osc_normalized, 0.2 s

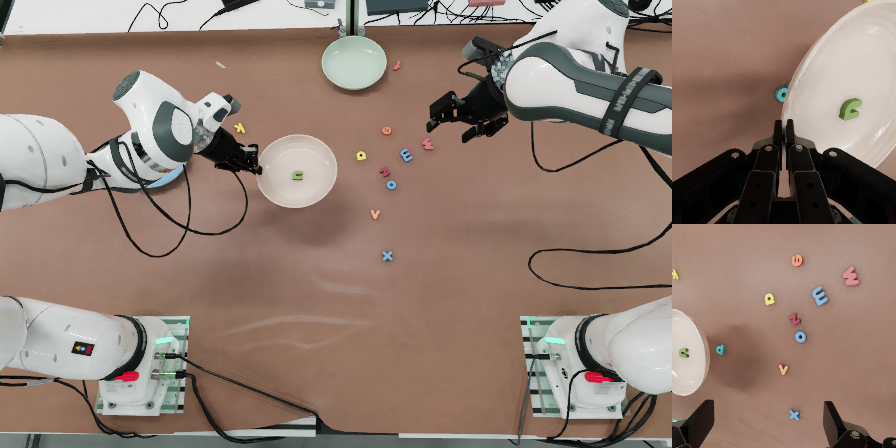R 413 -187 295, -1 43 -90, -4 -90 -43, 89. L 406 241 158, -2 -47 -88, 0 -88 47, 5. Camera -42 22 1037, 33 3 -94, 0 -100 -3

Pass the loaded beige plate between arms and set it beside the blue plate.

[0.000, 0.001, -0.003, -0.007, 0.005, 0.003, -1.00, -0.012, 0.156, -0.002, 0.000, 0.000, 0.000, 1.00]
